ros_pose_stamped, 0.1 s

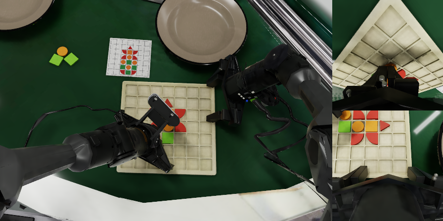R 368 -108 21, -5 51 -86, 100 10 0, 76. L 252 16 23, 35 -29 -89, 65 76 1, 0. Camera -7 -1 865, 37 0 -93, 12 -99 5
right_pose: {position: {x: 0.3684, y: -0.1076, z: 0.0208}, orientation: {x: -0.647, y: -0.714, z: -0.178, w: 0.198}}
right_gripper: {position: 0.0762}
left_pose: {position: {x: 0.2520, y: 0.0160, z: 0.0229}, orientation: {x: 0.338, y: 0.912, z: -0.076, w: 0.218}}
left_gripper: {position: 0.0000}

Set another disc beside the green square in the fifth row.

right_pose: {position: {x: 0.3598, y: -0.1104, z: 0.0049}, orientation: {x: -0.656, y: -0.710, z: -0.155, w: 0.205}}
right_gripper: {position: 0.0759}
left_pose: {position: {x: 0.2484, y: 0.0176, z: 0.0422}, orientation: {x: 0.339, y: 0.906, z: -0.088, w: 0.239}}
